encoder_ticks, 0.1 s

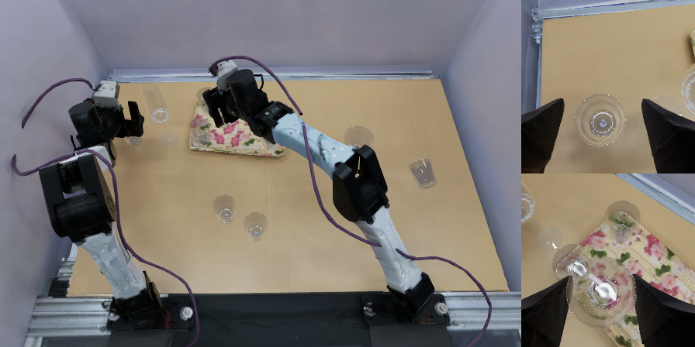R joints 42 138 126 -12 3 1, 511 142 168, 70 58 -42, 63 -78 -1, 62. L joints 19 111 65 25 25 10, 523 418 113, 94 -11 -34, -12 -99 -1, 83. Camera -160 36 972, 49 0 -87, -2 -100 -1
2523,3620,3481,1914,2077,2058,62,2263,3308,2789,2330,2328,2159,83

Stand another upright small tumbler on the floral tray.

2523,3630,3507,1896,2059,2044,52,2263,3308,2789,2330,2328,2159,83
